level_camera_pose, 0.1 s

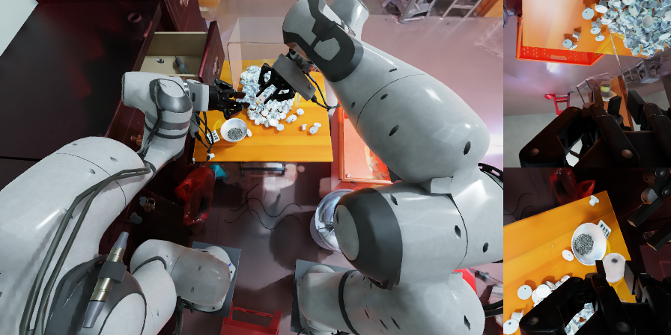R -2 583 494, -63 78 -6, -72 -55 42, 30. L -66 569 470, 73 59 35, -34 -13 93, 36. Camera 845, -6 92 38, 100 7 0
R500646373437578494428445542030 L484642368573559535466487593036

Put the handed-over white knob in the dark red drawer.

R500645374437578494428445542000
